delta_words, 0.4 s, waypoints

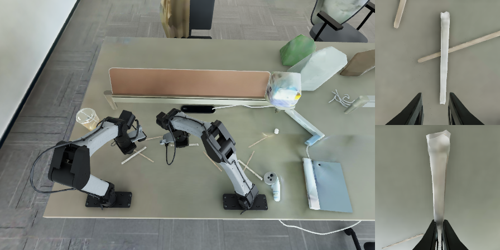R 12 951 460, 29 96 2, -4 0 100, 8. L -269 928 414, 0 100 2, 63 1 -77, 29. Camera 992, 2 86 52, 100 -2 0

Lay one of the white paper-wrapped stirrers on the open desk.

R left 2 up 6 near 2 tipnear 1 cw 1 close 8 L down 3 near 7 tipnear 2 cw 1 close 1
